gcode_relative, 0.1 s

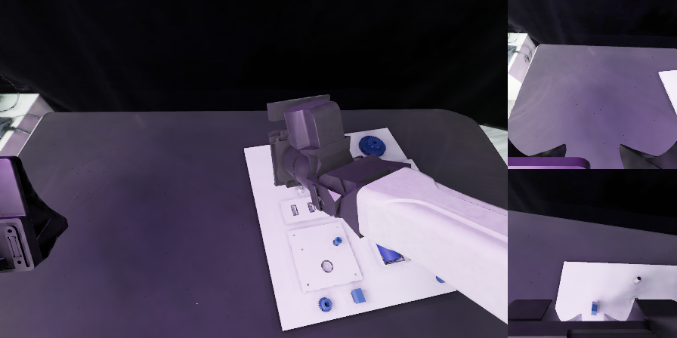R 489 -86 62, 76 12 -64, 15 -99 0, 29. L 332 256 214, 74 2 -68, 1 -100 -2, 73. Camera 215 6 491, 55 -5 -84, -8 -100 1

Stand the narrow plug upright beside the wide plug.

T1 G91 G1 X-1.1 Y-0.3 Z-4.9 A0.1 B0.1 C-0.1 S28.5
T2 G91 G1 X0.0 Y0.0 Z0.0 A0.0 B0.0 C0.0 S73.9
